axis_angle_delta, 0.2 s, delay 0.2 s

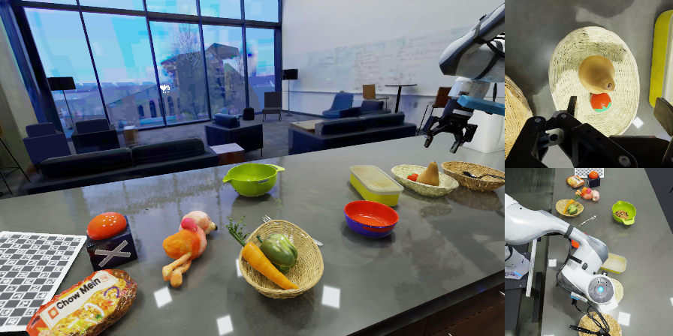R 530 -258 160, 9 22 -97, 45 86 24, 84. Camera 2 608 421, 88 -31 -35, -35 -93 -5

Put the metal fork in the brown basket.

position: -0.2 12.3 1.0; rotation: -0.27 -0.05 0.96 9.3; gripper: 7.0
